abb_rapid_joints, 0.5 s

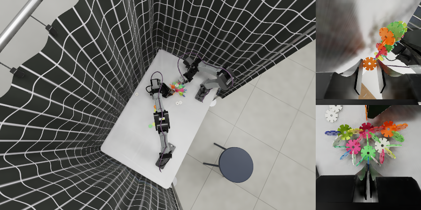R joints -14 70 32 -53 -45 -90, 173 -257 42, 16 68 -71, 97 -25 -2, 2. L joints -49 137 105 -39 44 -41, 214 -146 35, -38 -63 -68, -11 -70 71, 30. Camera 118 252 1385, 10 -18 -98, -85 -52 1
T_ROB_R: MoveAbsJ [-14.1,69.6,32.0,-53.4,-44.6,-89.9], vmax, fine, tool0;
T_ROB_R: g_MoveTo 2.0;
T_ROB_L: MoveAbsJ [-49.1,137.5,104.9,-38.7,44.2,-41.2], vmax, fine, tool0;
T_ROB_L: g_MoveTo 29.9;

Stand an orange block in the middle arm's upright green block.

T_ROB_R: MoveAbsJ [-14.1,69.6,32.0,-53.2,-44.6,-89.9], vmax, fine, tool0;
T_ROB_R: g_MoveTo 0.0;
T_ROB_L: MoveAbsJ [-49.7,138.4,106.0,-38.3,44.3,-41.5], vmax, fine, tool0;
T_ROB_L: g_MoveTo 0.0;
